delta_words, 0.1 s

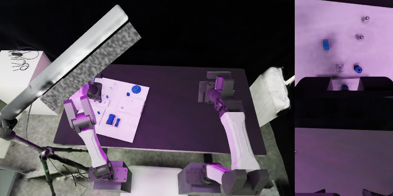R 282 759 440, 0 66 75, 100 0 -1, 73. L -317 967 539, 22 93 30, 96 -16 -24, 9. Camera 998, -2 87 50, 100 2 0

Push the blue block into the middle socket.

L left 2 down 2 near 1 tipaway 6 tipleft 7 close 9
